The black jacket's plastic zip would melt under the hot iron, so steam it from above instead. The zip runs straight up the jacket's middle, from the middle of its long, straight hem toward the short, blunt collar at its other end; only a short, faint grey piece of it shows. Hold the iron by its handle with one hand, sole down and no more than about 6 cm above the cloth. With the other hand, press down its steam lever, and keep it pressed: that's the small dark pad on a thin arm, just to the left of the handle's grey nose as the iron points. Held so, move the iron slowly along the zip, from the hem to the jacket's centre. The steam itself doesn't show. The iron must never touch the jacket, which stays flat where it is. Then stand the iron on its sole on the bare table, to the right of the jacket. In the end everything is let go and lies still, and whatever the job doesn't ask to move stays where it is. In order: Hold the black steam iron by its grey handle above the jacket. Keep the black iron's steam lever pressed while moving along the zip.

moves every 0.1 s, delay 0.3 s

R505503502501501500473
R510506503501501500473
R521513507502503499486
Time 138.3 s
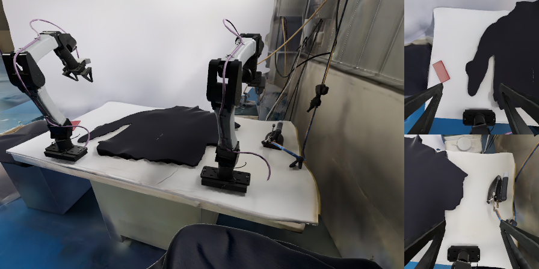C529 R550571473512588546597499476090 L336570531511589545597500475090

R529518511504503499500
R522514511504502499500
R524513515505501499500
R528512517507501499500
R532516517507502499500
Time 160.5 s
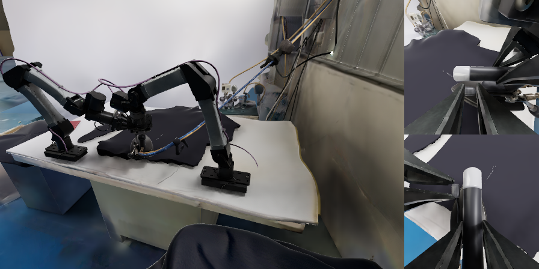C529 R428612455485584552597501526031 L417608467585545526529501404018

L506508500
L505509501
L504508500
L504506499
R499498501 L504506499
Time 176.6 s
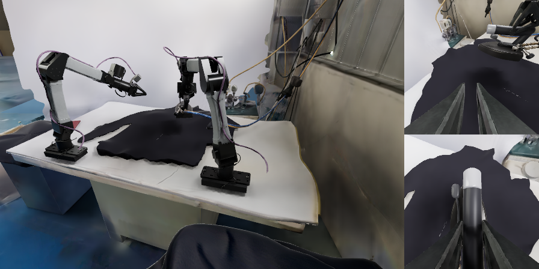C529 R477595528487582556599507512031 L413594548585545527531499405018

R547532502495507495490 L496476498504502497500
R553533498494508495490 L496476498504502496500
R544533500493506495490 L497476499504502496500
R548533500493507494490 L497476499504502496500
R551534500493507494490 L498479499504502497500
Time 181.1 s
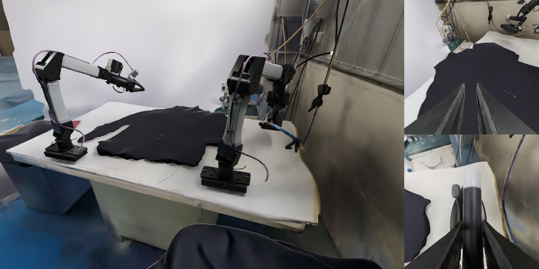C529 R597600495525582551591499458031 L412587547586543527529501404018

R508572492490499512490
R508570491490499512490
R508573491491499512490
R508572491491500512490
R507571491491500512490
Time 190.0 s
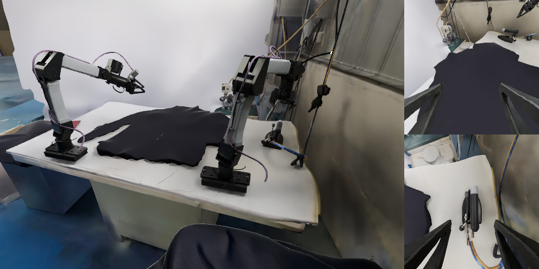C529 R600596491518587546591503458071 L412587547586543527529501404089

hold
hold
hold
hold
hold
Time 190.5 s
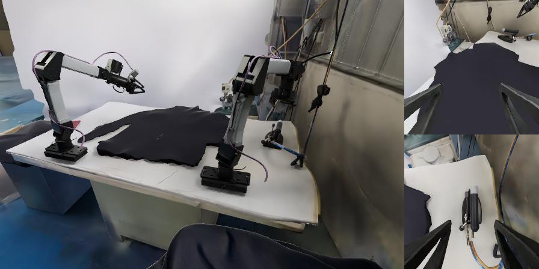C529 R600596491518587546591503458071 L412587547586543527529501404089

hold
hold
hold
hold
hold
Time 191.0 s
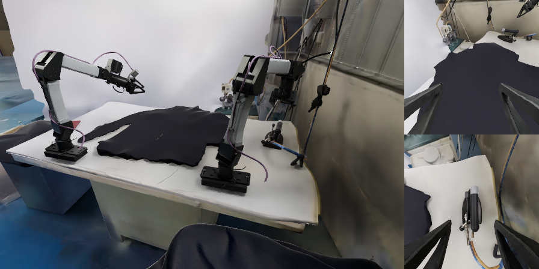C529 R600596491518587546591504458071 L412587547586543527529501404089

done
